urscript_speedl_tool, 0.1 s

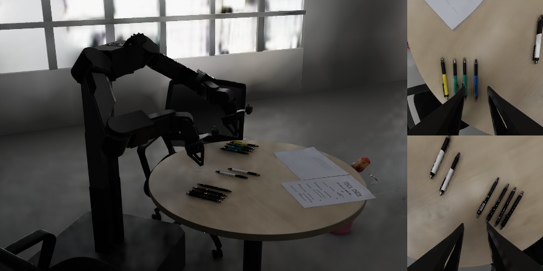R -11 695 1621, 34 94 1, 4 -1 -100, 41. L 151 696 1954, 30 94 -15, -46 0 -89, 41. Camera 797, 0 34 94, 100 0 0

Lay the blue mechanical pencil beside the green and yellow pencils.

halt
